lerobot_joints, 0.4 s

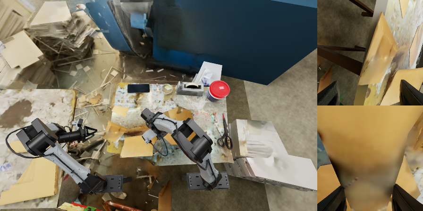R joints 43 124 73 -41 3 -83, 271 -28 98, 2 -6 -100, 80 59 -2, 48. L joints 46 146 77 -51 47 38, 290 390 49, 29 -76 -59, 21 -55 81, 65. Camera 39 -18 1065, 39 -1 -92, -3 -100 0
{"right_j1.pos": 42.9, "right_j2.pos": 123.9, "right_j3.pos": 73.4, "right_j4.pos": -40.9, "right_j5.pos": 3.2, "right_j6.pos": -83.2, "right_grip.pos": 49, "left_j1.pos": 45.6, "left_j2.pos": 145.9, "left_j3.pos": 76.9, "left_j4.pos": -51.0, "left_j5.pos": 47.4, "left_j6.pos": 38.2, "left_grip.pos": 66}

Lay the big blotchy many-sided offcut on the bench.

{"right_j1.pos": 42.2, "right_j2.pos": 120.2, "right_j3.pos": 73.9, "right_j4.pos": -44.0, "right_j5.pos": 3.2, "right_j6.pos": -85.3, "right_grip.pos": 4, "left_j1.pos": 45.6, "left_j2.pos": 145.9, "left_j3.pos": 76.9, "left_j4.pos": -51.0, "left_j5.pos": 47.4, "left_j6.pos": 38.2, "left_grip.pos": 66}
